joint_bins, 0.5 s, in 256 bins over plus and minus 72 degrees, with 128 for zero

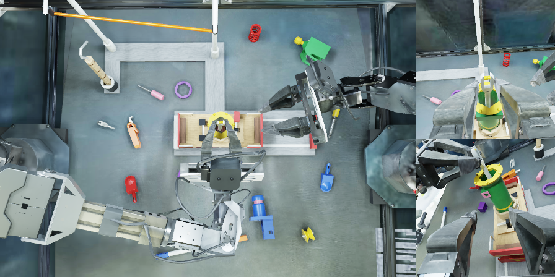R joints -42 -7 56 108 57 -115, 93 -100 173, -23 94 -24, 90 11 -42, 39. L joints -15 33 -16 70 99 -112, 76 -9 211, 97 1 -26, 1 -100 0, 15. Camera -3 4 857, 8 2 -100, 1 -100 -2

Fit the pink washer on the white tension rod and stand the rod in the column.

128 128 128 128 128 128 172 128 129 130 128 127 125 0
